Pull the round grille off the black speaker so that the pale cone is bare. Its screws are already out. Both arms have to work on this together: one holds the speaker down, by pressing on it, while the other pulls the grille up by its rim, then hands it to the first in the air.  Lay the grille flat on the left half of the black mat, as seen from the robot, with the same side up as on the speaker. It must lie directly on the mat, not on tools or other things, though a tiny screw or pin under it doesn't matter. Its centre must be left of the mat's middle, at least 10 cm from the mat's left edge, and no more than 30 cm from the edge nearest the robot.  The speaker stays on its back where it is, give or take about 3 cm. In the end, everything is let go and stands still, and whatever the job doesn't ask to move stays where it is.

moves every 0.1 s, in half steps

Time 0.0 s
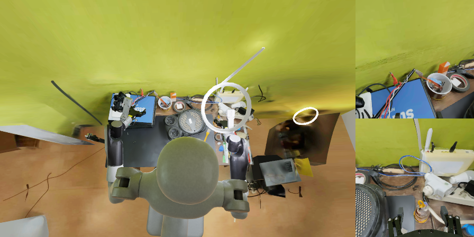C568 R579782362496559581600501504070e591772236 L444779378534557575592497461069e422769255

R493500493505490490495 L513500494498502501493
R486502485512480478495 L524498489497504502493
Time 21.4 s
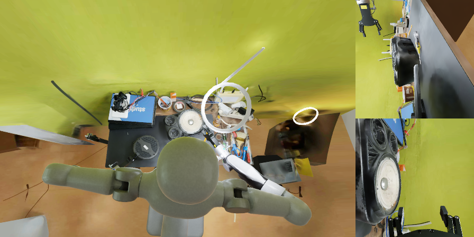C568 R546773340445514582496401515069e633728235 L442807307570525567483597482011e381714268

L501522494498498501490
L498524497499496503490
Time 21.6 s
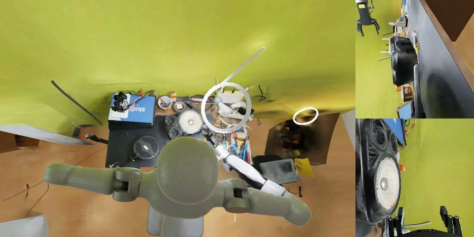C568 R546773340445514582496401515069e633728235 L442809307569525568483597482011e382716268

L500526496
L501520494e502518489
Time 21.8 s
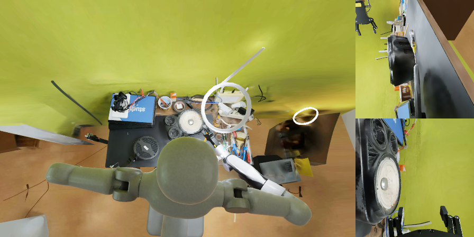C568 R546773340445514582496401515069e633728235 L442811307568525569483597482011e382718268

L500516496499498503490e501512487
L497516492
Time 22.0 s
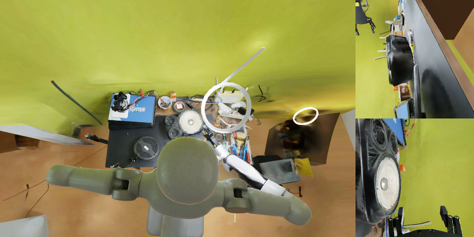C568 R546773340445514582496401515069e633728235 L442813307568526569482597481011e382719267

L500516496
L499514498
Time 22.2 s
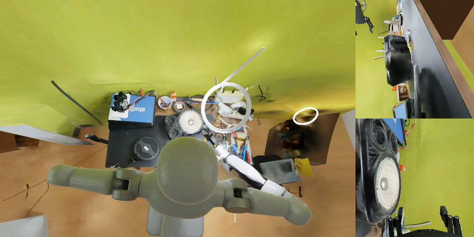C568 R546773340445514582496401515069e633728235 L442814307567526569482596481011e382720267

L499512498
L501508497
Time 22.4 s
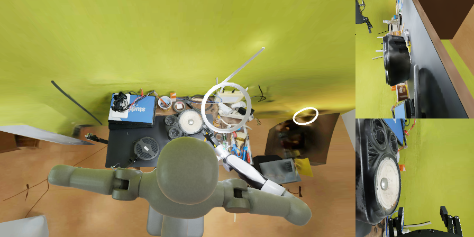C568 R546773340445514582496401515069e633728235 L442815307567526569482596481011e383721267

L501504497
hold
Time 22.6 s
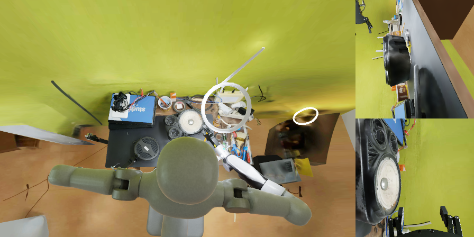C568 R546773340445514582496401515069e633728235 L442815307567526569482597481011e383722267

hold
hold
L499502498493500504515
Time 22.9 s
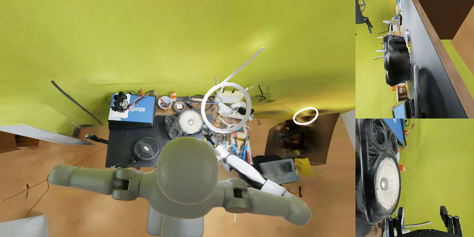C568 R546773340445514582496401515069e633728235 L442816306567527569481596480012e383721267

L499502498489500509515
L499496498490500511527
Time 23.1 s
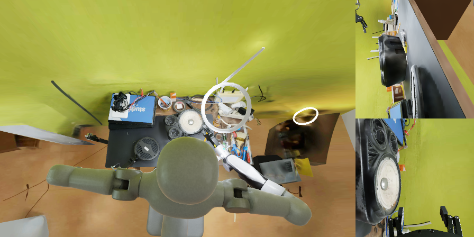C568 R546773340445514582496401515069e633728235 L442816306566533568478595476025e382719267

L500496500490500511518
L500496500490500511526
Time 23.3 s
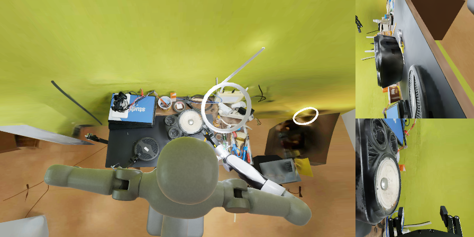C568 R546773340445514582496401515069e633728235 L442817306565538566474593473041e381716267

L498496501490500511518
L498496501490500511525
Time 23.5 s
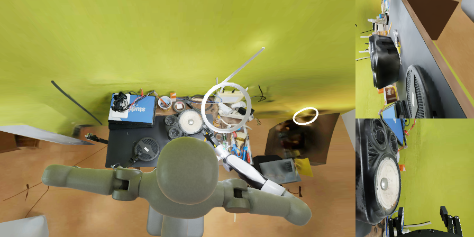C568 R546773340445514582496401515069e633728235 L442817306563543565470590469056e381713267

L499494503490500511517
L497494499494500506510
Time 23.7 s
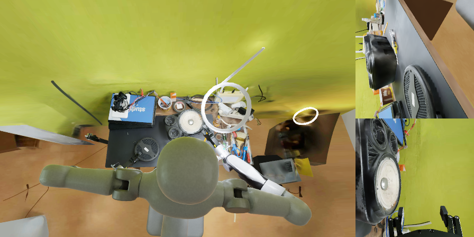C568 R546773340445514582496401515069e633728235 L442817306561547563467588466068e381710266

L494494499
L489498490
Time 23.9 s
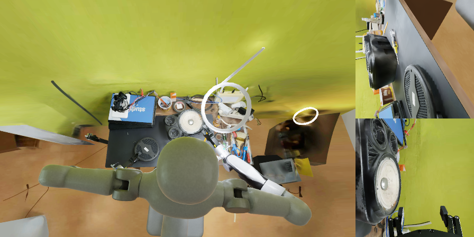C568 R546773340445514582496401515069e633728235 L441816306561547563467588466069e381709266

L482500483
L475496476
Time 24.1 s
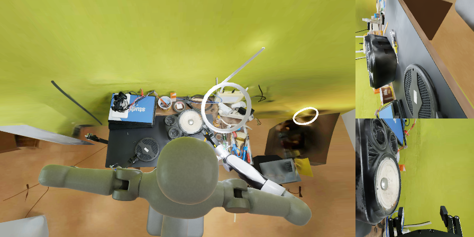C568 R546773340445514582496401515069e633728235 L440816304562547563468588466069e380709266

L472492471
L469474470
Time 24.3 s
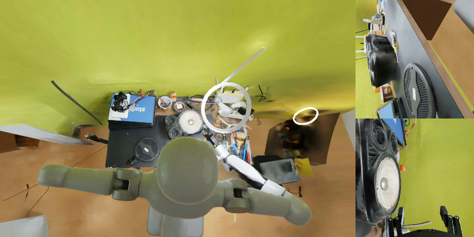C568 R546773340445514582496401515069e633728235 L437814301561547563468588466069e380707266

L472456471
L479438478
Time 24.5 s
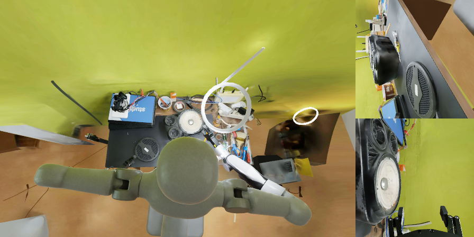C568 R546773340445514582496401515069e633728235 L435809299561547563467588466069e380702265

L485432484
L492456491
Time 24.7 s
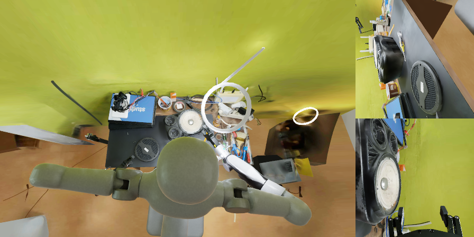C568 R546773340445514582496401515069e633728235 L433803298561547563467588466069e380696265

L497484495
hold
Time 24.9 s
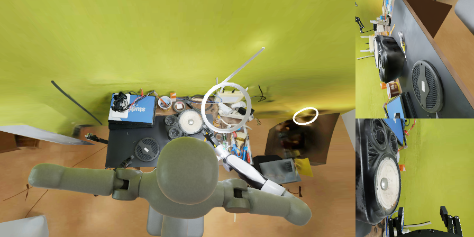C568 R546773340445514582496401515069e633728235 L433803297561547563467588466069e381694265

hold
hold
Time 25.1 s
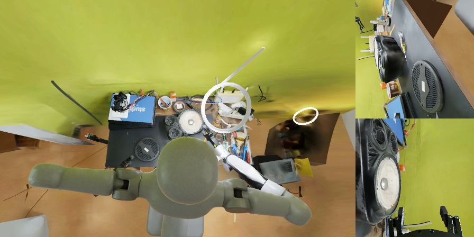C568 R546773340445514582496401515069e633728235 L433802297561548563467588466069e381694265

hold
hold
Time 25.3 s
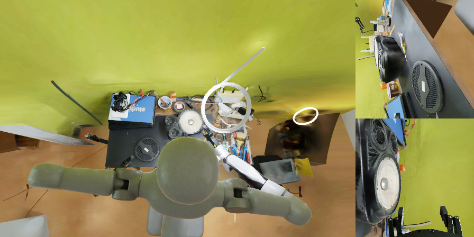C568 R546773340445514582496401515069e633728235 L433802297561548563467588466069e381694265

hold
hold
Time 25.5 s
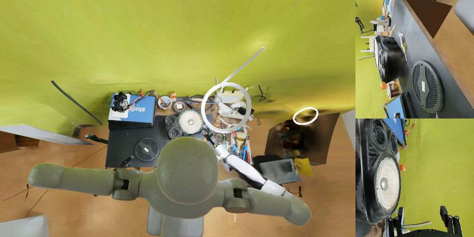C568 R546773340445514582496401515069e633728235 L433802297561548563467588466069e381694265

hold
hold
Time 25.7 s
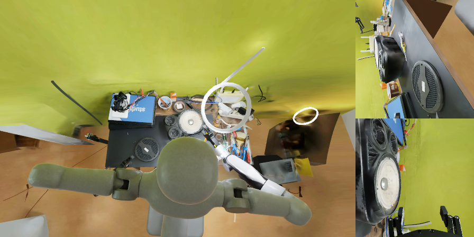C568 R546773340445514582496401515069e633728235 L433802297561548563467588466069e381694265

hold
hold
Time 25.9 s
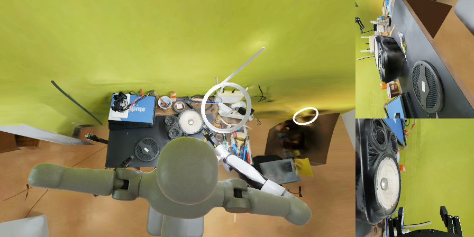C568 R546773340445514582496401515069e633728235 L433802297561548563467588466069e381694265

done
